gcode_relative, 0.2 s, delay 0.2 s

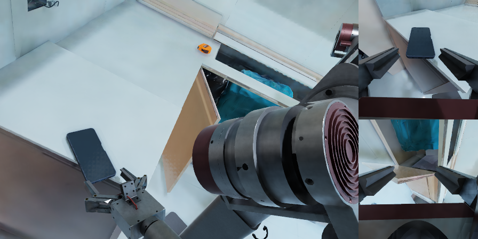R -62 -430 -16, 5 -77 -64, 4 -64 77, 82. L 262 395 34, 86 -20 -48, -23 -97 0, 82. Camera 42 669 621, 28 -69 -66, -70 -62 35

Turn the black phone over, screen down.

T1 G91 G1 X0.0 Y0.0 Z0.0 A0.0 B0.0 C0.0 S82.6
T2 G91 G1 X3.2 Y-3.1 Z-8.7 A0.1 B-0.1 C-0.1 S82.6
